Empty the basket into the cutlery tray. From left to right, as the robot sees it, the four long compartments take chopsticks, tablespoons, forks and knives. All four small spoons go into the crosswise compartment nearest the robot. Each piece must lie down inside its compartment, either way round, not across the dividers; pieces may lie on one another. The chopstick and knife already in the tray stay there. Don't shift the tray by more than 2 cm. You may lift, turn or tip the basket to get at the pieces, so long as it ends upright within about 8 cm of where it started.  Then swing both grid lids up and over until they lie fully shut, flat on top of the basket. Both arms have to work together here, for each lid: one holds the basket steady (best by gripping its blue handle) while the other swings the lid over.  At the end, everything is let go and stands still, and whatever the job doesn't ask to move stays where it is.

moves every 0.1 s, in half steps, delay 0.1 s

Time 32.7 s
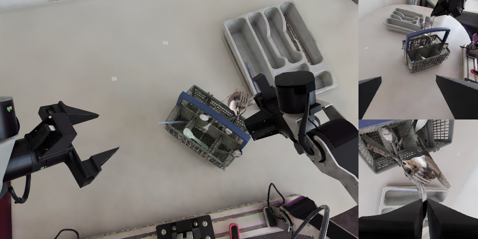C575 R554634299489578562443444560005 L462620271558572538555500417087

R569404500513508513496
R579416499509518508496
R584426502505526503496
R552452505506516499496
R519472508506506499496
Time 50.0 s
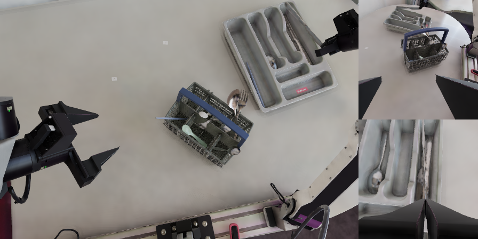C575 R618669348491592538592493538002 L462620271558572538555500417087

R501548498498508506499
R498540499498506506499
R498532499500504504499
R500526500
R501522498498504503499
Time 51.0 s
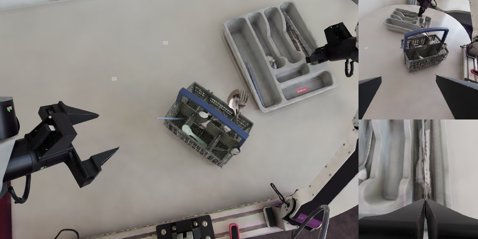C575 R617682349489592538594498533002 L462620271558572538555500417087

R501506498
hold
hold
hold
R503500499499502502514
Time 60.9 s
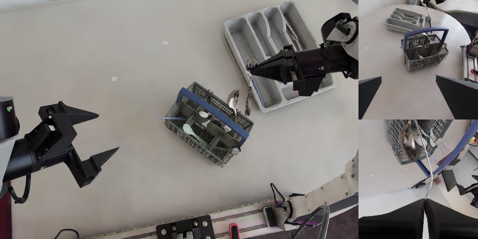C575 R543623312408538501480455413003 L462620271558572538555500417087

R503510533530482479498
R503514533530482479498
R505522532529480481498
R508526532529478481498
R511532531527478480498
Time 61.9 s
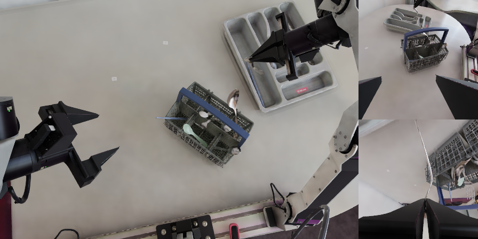C575 R546634324426567497509505401003 L462620271558572538555500417087

R524536532526474481498
R525534531525474483498
R528534530524474482498
R531534530524474482498
R535532530524474482498
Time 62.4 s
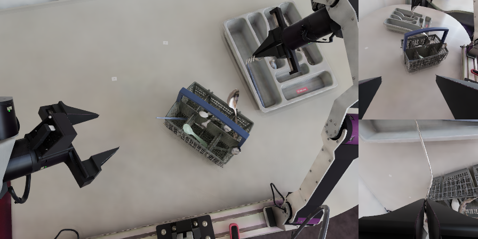C575 R552642330438578497535524409003 L462620271558572538555500417087

R538530529524474482498
R540528531522474481498
R544528531522474481498
R546528532521474483498
R549528532521474483498
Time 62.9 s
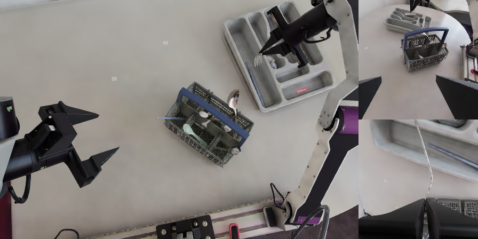C575 R560649335451587499560533427003 L462620271558572538555500417087

R550526530522474481498
R550526530522472481498
R550524533522472481498
R554524535519474481498
R556524534521474483498
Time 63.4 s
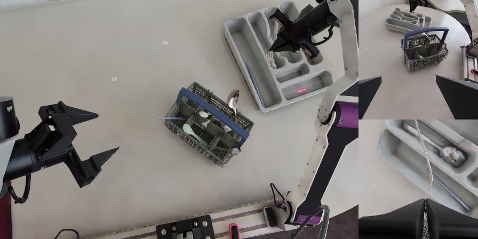C575 R570655341465594505581533451003 L462620271558572538555500417087

R556526534522472481498
R558526535520472480498
R556526534519472481498
R557532537519472481498
R558532535519472481498
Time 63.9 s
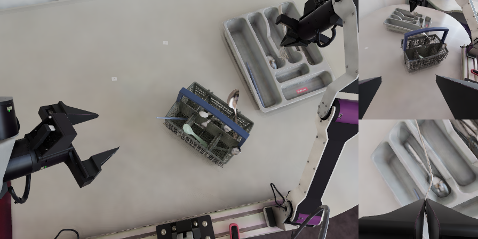C575 R583661349477596514595525481003 L462620271558572538555500417087

R553538532519472481498
R551546528516472482498
R546560518510470480498
R541562514509474482498
R528548508506484487498
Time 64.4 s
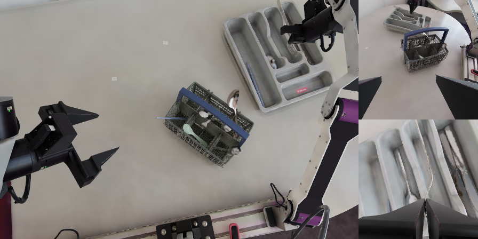C575 R593672356487596524599511510003 L462620271558572538555500417087

R518544502501490491498
R515540503502492494498
R513538501502494494498
R513534499500496496498
R513528499500496496498
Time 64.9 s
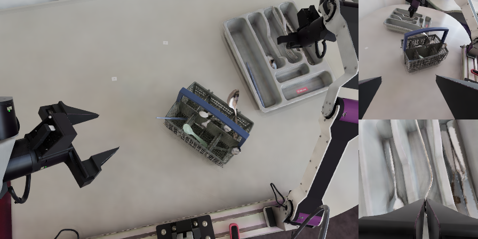C575 R595680356490596524598506517003 L462620271558572538555500417087

R512522500
R512520500500498496498
R512520500
R512522500500496496498
R512520500
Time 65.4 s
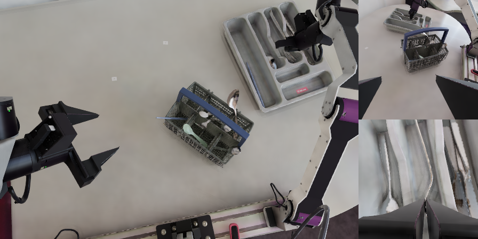C575 R596684357491596525598504520003 L462620271558572538555500417087

R510514499
R510508499
R510504499
R512504500
R512504500
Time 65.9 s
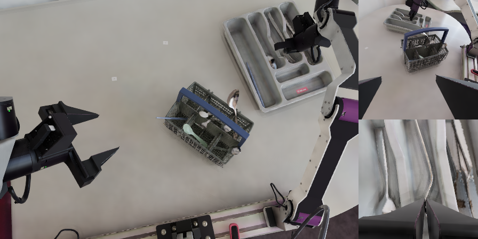C575 R596686356491597525598504520003 L462620271558572538555500417087

R506502502
hold
hold
hold
R500500500500500500514
R500500500500500500511
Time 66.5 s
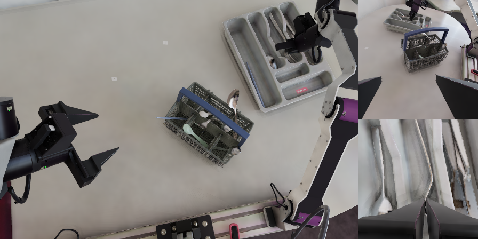C575 R597686356492597525598503520005 L462620271558572538555500417087

R500500500500500500507
hold
hold
hold
R501458491499494497500
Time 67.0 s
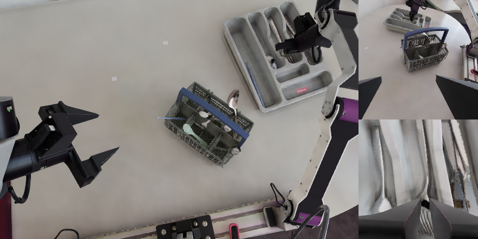C575 R597686356492597525598503520013 L462620271558572538555500417087

R504418483498488496500
R503394481500478493500
R504390483502468489500
R497412475499466487505
R492430476499466487505
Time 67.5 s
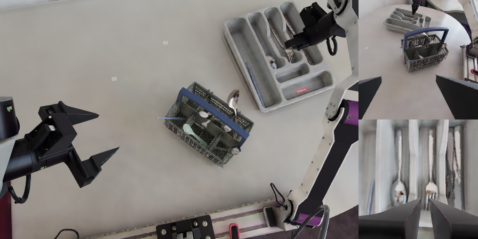C575 R598667350494598520591497541015 L462620271558572538555500417087

R484444473496466488509
R476450470496464488506
R466452468496464488509
R462452463496466488506
R454460461495464490500
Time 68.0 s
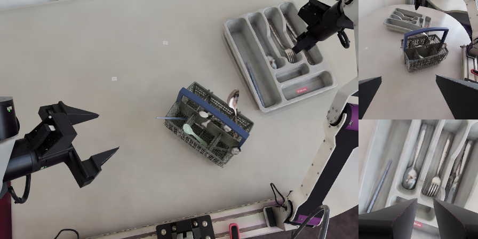C575 R594656343500599516573489568028 L462620271558572538555500417087

R450464456493464488500
R447466454493464488500
R442468453493462488500
R441472455494464487500
R439474454494464487500
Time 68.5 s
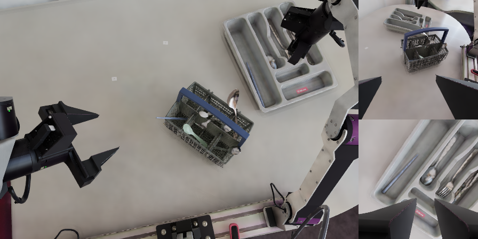C575 R582649334507599512546486588028 L462620271558572538555500417087

R438478453495462490500
R441478452495462490500
R442482453493464488500
R443484456493464488500
R443488456494464487500
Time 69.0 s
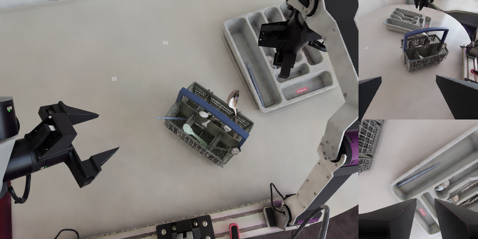C575 R569644325513598511514487598028 L462620271558572538555500417087

R446490458494464487500
R447490456493462488500
R449490457493462488500
R449492457494464487500
R448492459494464487500
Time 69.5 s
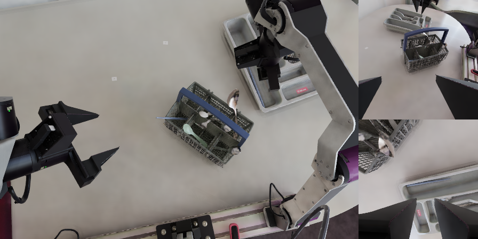C575 R556642316521597513481491598028 L462620271558572538555500417087

R449494457493462488500
R449492457494462487500
R452492460494466487500
R458494466495470490500
R468494472495476492500
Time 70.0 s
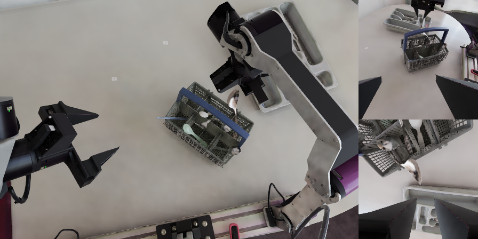C575 R544640308527595516452499588028 L462620271558572538555500417087

R483496482498488496500
R486496484498490496500
R486496484498488496500
R485496483498488496500
R488496485498490496500
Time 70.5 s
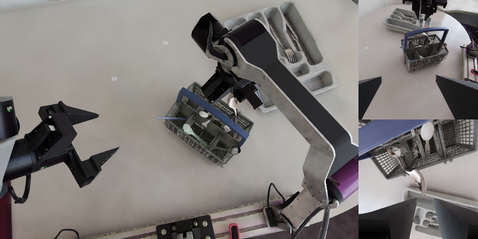C575 R540639305528594517443502582028 L462620271558572538555500417087

R490498486498490496500
R487496487498490496500
R487496487498492496500
R490498489498494496500
R494498494
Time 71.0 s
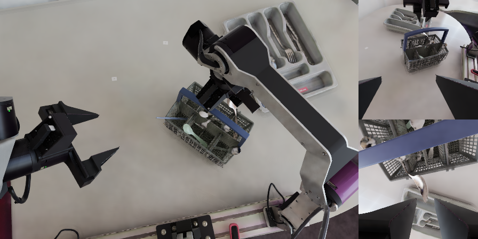C575 R537639303529594518437505578028 L462620271558572538555500417087

R497498498
hold
hold
hold
hold
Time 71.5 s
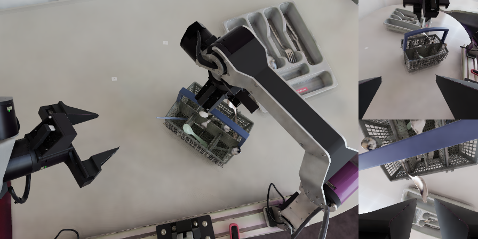C575 R537639302529594518437505577028 L462620271558572538555500417087

hold
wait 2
R508520503
R515542507502502501500
R519550508
R523544505
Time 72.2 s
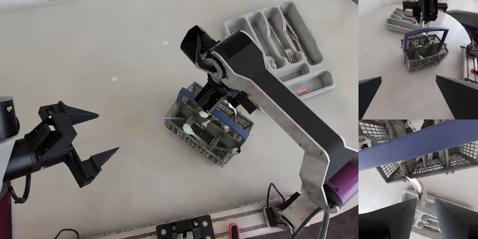C575 R538645304529594518437505577028 L462620271558572538555500417087

R518534505
R516530505
R511518502
R507508500
R504502500500502500472
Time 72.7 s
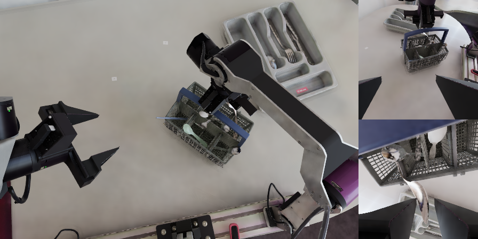C575 R540650304530594518437506577028 L462620271558572538555500417087

R504500500500502500472
R504500500502502501485
R503500502
hold
hold
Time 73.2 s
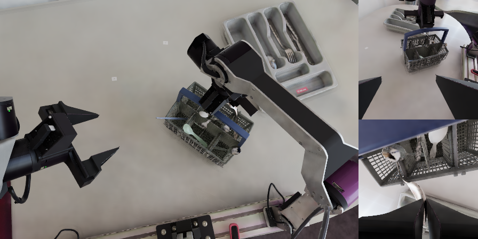C575 R540650304530594518437505577004 L462620271558572538555500417087

R512472503503500502497
R519442503506498506497
R527408506510498511497
R529388507512498515497
R528382511514498519497
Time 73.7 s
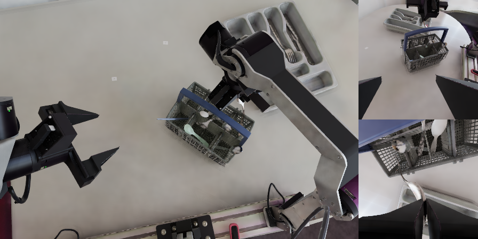C575 R546637305525594522436499577004 L462620271558572538555500417087

R525382516516500520497
R510412528516506527497
R494442539513510532497
R493460533508516529497
R496468524504522527497
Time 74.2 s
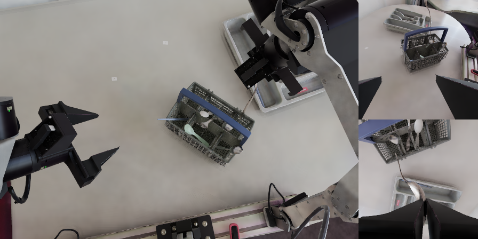C575 R549619312507595531444478580004 L462620271558572538555500417087

R496480509502512516497
R498490503
R495498497
R495500497
R495500497
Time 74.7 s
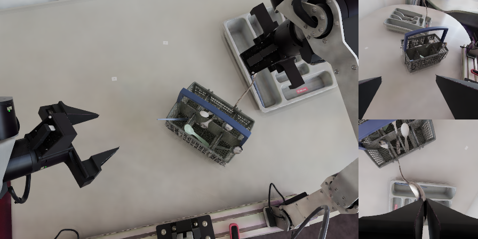C575 R549617313502595532450473582004 L462620271558572538555500417087

R495500497
R495498497
hold
hold
hold
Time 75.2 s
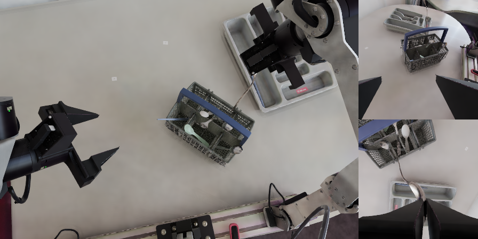C575 R549617313502595532450473583004 L462620271558572538555500417087

hold
R509500508502514508497
R520498517504528517497
R530500524504536519497
R532502523504536519497
R529504521504534519497
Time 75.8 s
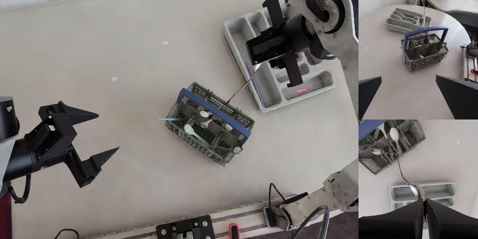C575 R552617316496594533472467590004 L462620271558572538555500417087

R529506521506534520497
R529510521506536520497
R530514520504536519497
R530516520504534519497
R530518520504534519497
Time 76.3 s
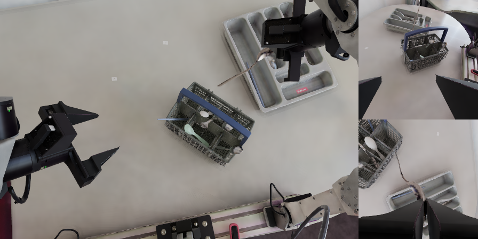C575 R558620321490592539507462592004 L462620271558572538555500417087

R530520520504534519497
R529522518504534519497
R529526518504536519497
R530528520504536519497
R530532520504534519497
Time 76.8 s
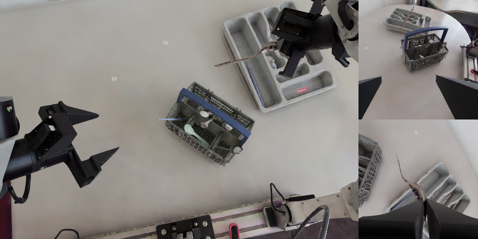C575 R563626326487588546541463583004 L462620271558572538555500417087

R530536517504534519497
R530540517504534519497
R530540517504534519497
R531544518504534519497
R530546517504534519497
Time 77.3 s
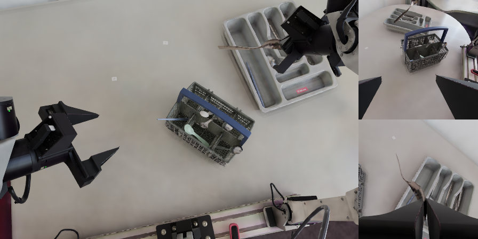C575 R569634332486584553570470565004 L462620271558572538555500417087

R530548517504534519497
R530548517504534519497
R533550519504534519497
R533552519504534519497
R533554519503534521497
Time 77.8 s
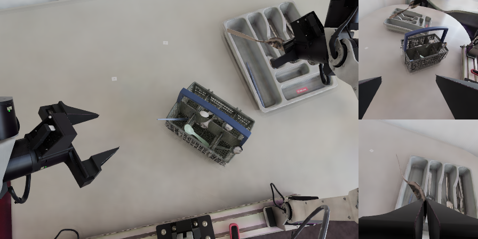C575 R575644337489578561590482539004 L462620271558572538555500417087

R533556519501534520497
R535554520502536518497
R535554520504536519497
R534556517504534519497
R534558517502534518497
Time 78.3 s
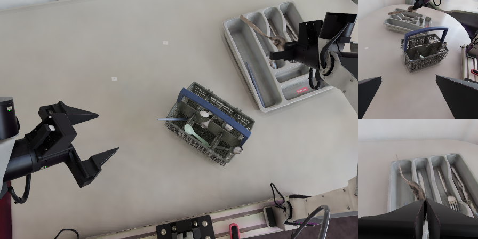C575 R581656343493574567599500511004 L462620271558572538555500417087

R528566516502534518497
R523570512502532518497
R515554503498522511497
R508546498498512503497
R504538500501506503497
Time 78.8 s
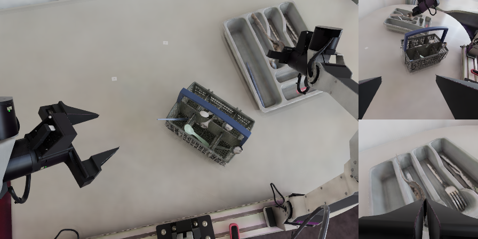C575 R584669346498573568599512489004 L462620271558572538555500417087

R502536501501506503497
R502536497
R502530497500504500497
R503524499502504501497
R501520498
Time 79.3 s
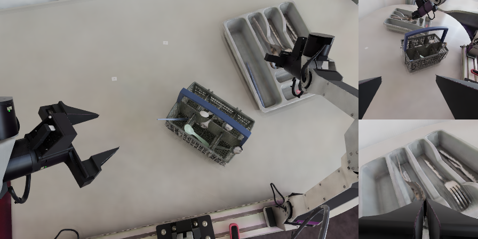C575 R585675347499572569598514486004 L462620271558572538555500417087

R501518498501504503497
R501518498
R500518500
R499512497
R499506497
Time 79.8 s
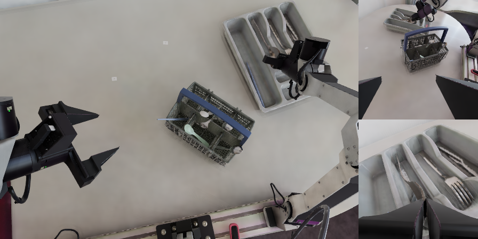C575 R585679346499572569598516485004 L462620271558572538555500417087

hold
hold
hold
hold
hold
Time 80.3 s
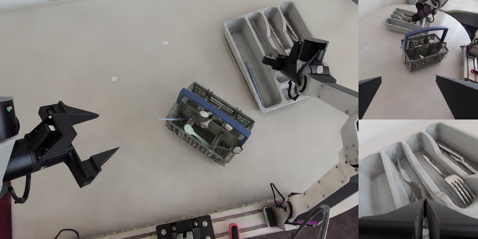C575 R584679346499572569598516485004 L462620271558572538555500417087

hold
hold
R502500501500502500514
R500500500500502500511
R500500500500500500508
hold
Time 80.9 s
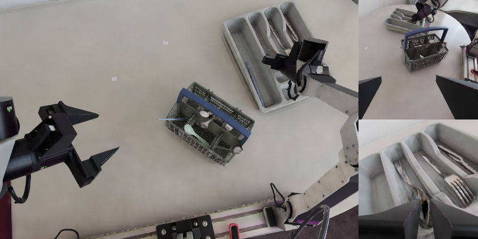C575 R585679346500572569597516484014 L462620271558572538555500417087

hold
hold
R492458478496494495500
R485416457493488488500
R474394452492480478500
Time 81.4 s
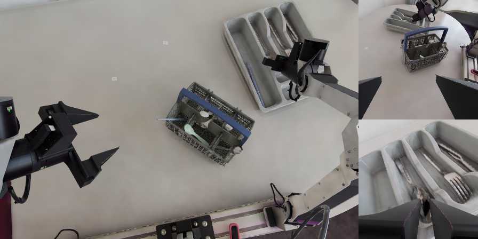C575 R583674342499576565598512487014 L462620271558572538555500417087

R467400455493476474500
R462418459489474474500
R465430463487474475500
R464438467489474474512
R465440470489474474512
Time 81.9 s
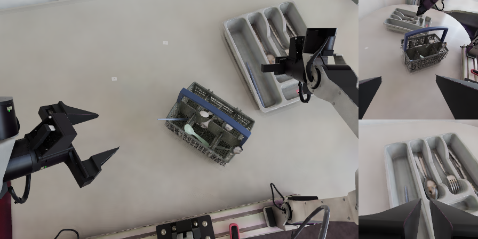C575 R576657330505582557599488509019 L462620271558572538555500417087

R462446471487472472513
R464448474489472474508
R465450477489472474511
R466452475489474474508
R465452477489474474506
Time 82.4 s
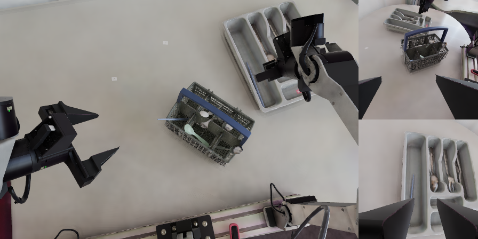C575 R569646322513587548588468534038 L462620271558572538555500417087

R465454477487472472500
R465456480487472472500
R464460482489472474500
R463466481489472474500
R464468479489472474500
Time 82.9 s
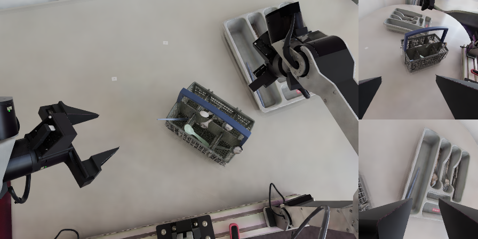C575 R562636316524587542568454557041 L462620271558572538555500417087

R464472479489472474500
R462474478490472472500
R460476477490470472500
R460478477491470473500
R461482475491470473500
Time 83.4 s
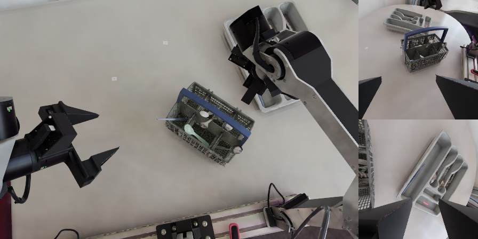C575 R554630310534584542539447575041 L462620271558572538555500417087

R460484474491468473500
R458488473493468474500
R456490472494468472500
R457492470494468472500
R456494469493468474500
